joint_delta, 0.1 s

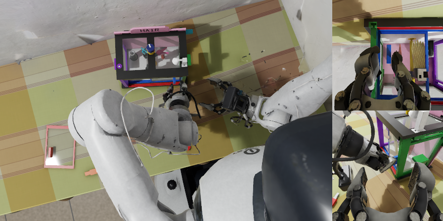R joints 8 -72 -70 -115 16 30 -67, 324 20 165, 54 83 -14, 84 -54 0, 80. L joints -13 -76 58 -117 104 -36 -55, 374 100 87, 67 -15 -73, 21 98 -1, 20. Camera 209 171 1185, 8 -1 -100, -25 -97 -1

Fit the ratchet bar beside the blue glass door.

R500500500500500500500499 L417581538415543566584502
